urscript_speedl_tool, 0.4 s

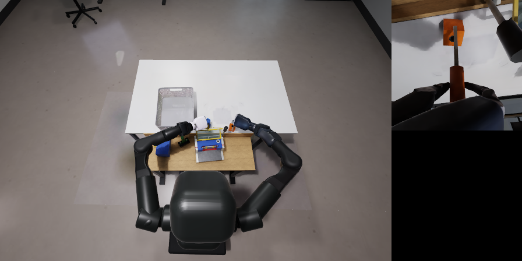R 290 949 484, 0 80 59, -99 -8 12, 21, tips -17 97 165, -18 137 178, -22 93 113, -40 97 114, -58 100 109. L 41 954 437, -12 93 36, 96 1 28, 0, tips -11 118 153, -11 146 161, 3 107 105, 22 112 108, 41 115 108. Camera 1116, 1 92 40, 100 -1 0

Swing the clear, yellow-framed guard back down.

speedl(in_tool([-0.017, 0.005, 0.014, 0.00, -0.26, -0.17]), a=5) # right
rq_move(255) # right
set_thumb([0.000, 0.000, 0.000]) # right
set_index([0.000, 0.000, 0.000]) # right
set_middle([0.000, 0.000, 0.000]) # right
set_ring([0.000, 0.000, 0.000]) # right
set_little([0.000, 0.000, 0.000]) # right
speedl(in_tool([0.000, 0.000, 0.000, 0.00, 0.00, 0.00]), a=5) # left
rq_move(255) # left
set_thumb([0.000, 0.000, 0.000]) # left
set_index([0.000, 0.000, 0.000]) # left
set_middle([0.000, 0.000, 0.000]) # left
set_ring([0.000, 0.000, 0.000]) # left
set_little([0.000, 0.000, 0.000]) # left
